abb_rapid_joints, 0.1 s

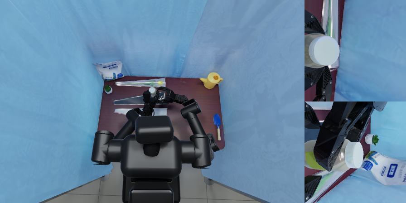R joints -3 -24 18 -104 4 16 52, 448 -19 102, 32 82 -46, 95 -29 15, 88. L joints 2 14 -37 -122 38 33 48, 457 3 132, 87 -14 -47, -5 -98 20, 62. Camera -21 -2 1287, 32 1 -95, 3 -100 0
T_ROB_R: MoveAbsJ [-3.3,-24.1,18.4,-104.3,4.0,15.6,52.3], vmax, fine, tool0;
T_ROB_R: g_MoveTo 88.1;
T_ROB_L: MoveAbsJ [1.5,13.7,-37.5,-121.6,38.4,33.0,48.2], vmax, fine, tool0;
T_ROB_L: g_MoveTo 61.9;

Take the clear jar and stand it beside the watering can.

T_ROB_R: MoveAbsJ [-5.8,-21.6,20.9,-100.5,5.3,14.8,51.3], vmax, fine, tool0;
T_ROB_R: g_MoveTo 84.2;
T_ROB_L: g_MoveTo 43.7;
